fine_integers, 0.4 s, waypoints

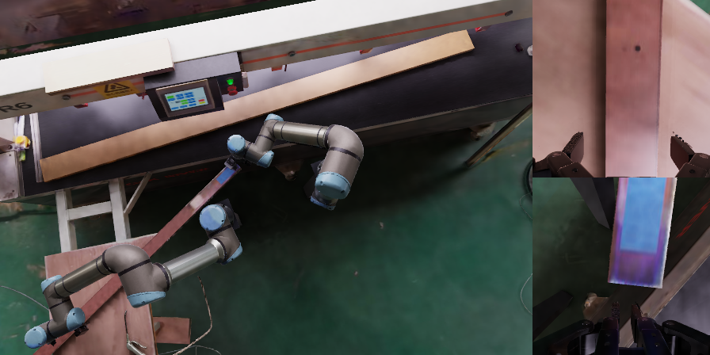R 225 87 44, 0 0 -100, 88 48 0, 14. L -179 1055 51, 0 -1 -100, 92 38 0, 88. Camera -140 110 1701, 14 -6 -99, -38 -92 0
22524,8745,4435,-15994,-26981,4,1445,-17896,105478,5060,17397,26081,-112,8760

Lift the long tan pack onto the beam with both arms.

21995,-3464,16568,-9654,-29870,-5,1433,-12725,96956,18091,17389,26107,-105,8750
